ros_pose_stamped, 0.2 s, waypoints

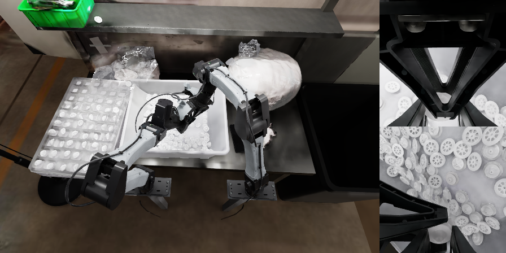R 289 35 153, -33 38 -87, 55 -67 -50, 20. L 281 46 147, 55 -67 -51, -77 -64 1, 29. Camera -178 38 901, 48 1 -88, 4 -100 0
right_pose: {position: {x: 0.2886, y: 0.0348, z: 0.1535}, orientation: {x: -0.909, y: -0.327, z: 0.093, w: 0.242}}
right_gripper: {position: 0.0198}
left_pose: {position: {x: 0.2812, y: 0.0459, z: 0.1466}, orientation: {x: 0.788, y: -0.365, z: 0.446, w: 0.216}}
left_gripper: {position: 0.0293}

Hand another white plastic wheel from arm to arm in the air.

right_gripper: {position: 0.0166}
left_pose: {position: {x: 0.2812, y: 0.0459, z: 0.1466}, orientation: {x: 0.788, y: -0.364, z: 0.446, w: 0.216}}
left_gripper: {position: 0.0271}
